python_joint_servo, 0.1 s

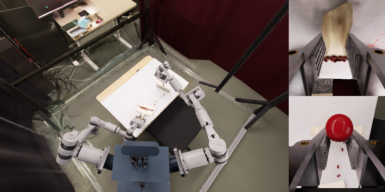R joints -18 90 70 -55 17 103 65, 646 -154 238, 35 -21 -91, -50 -87 0, 21. L joints 40 97 -5 -97 -4 88 86, 379 31 26, 61 -21 -77, 32 95 0, 25. Camera -102 -26 1373, 46 3 -89, 3 -100 -1
right.servo_j([-0.317, 1.570, 1.215, -0.965, 0.295, 1.800, 1.130])
right.gripper.move(0.021)
left.servo_j([0.694, 1.696, -0.090, -1.694, -0.075, 1.535, 1.495])
left.gripper.move(0.025)

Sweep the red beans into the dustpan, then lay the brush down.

right.servo_j([-0.315, 1.575, 1.213, -0.955, 0.289, 1.798, 1.133])
right.gripper.move(0.000)
left.servo_j([0.688, 1.690, -0.088, -1.696, -0.081, 1.516, 1.509])
left.gripper.move(0.000)
